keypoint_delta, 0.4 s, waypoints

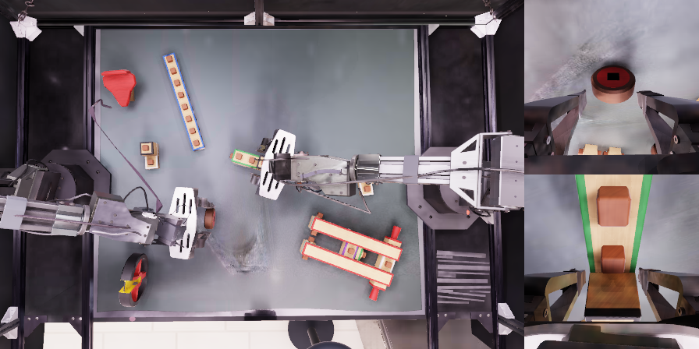R -4 802 63, -35 93 10, -29 0 -96, 53. L -122 792 -75, 34 94 -3, 7 0 100, 54. Camera 846, 1 100 4, 100 -1 0

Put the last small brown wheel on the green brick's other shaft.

R500499500501501505498501497 L499527501500500504499500495
